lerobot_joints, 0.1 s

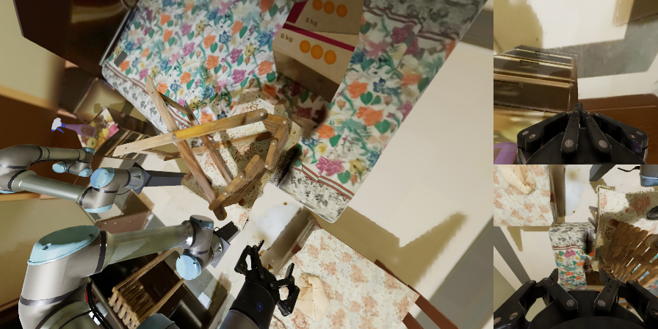R joints 23 -114 104 -92 -64 -62, 372 -584 1004, 47 2 -88, 2 100 3, 87. L joints 192 -34 103 -192 -102 18, -226 1031 466, 9 55 -83, -99 15 0, 0. Camera 555 -513 1458, -6 28 -96, 54 -80 -27
{"right_j1.pos": 23.0, "right_j2.pos": -113.8, "right_j3.pos": 104.3, "right_j4.pos": -92.2, "right_j5.pos": -64.0, "right_j6.pos": -61.7, "right_grip.pos": 100, "left_j1.pos": 192.0, "left_j2.pos": -33.5, "left_j3.pos": 102.9, "left_j4.pos": -191.6, "left_j5.pos": -102.1, "left_j6.pos": 18.0, "left_grip.pos": 0}

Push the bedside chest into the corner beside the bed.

{"right_j1.pos": 23.0, "right_j2.pos": -113.8, "right_j3.pos": 104.3, "right_j4.pos": -92.2, "right_j5.pos": -64.0, "right_j6.pos": -61.7, "right_grip.pos": 100, "left_j1.pos": 191.9, "left_j2.pos": -33.3, "left_j3.pos": 101.4, "left_j4.pos": -190.5, "left_j5.pos": -102.5, "left_j6.pos": 18.7, "left_grip.pos": 0}
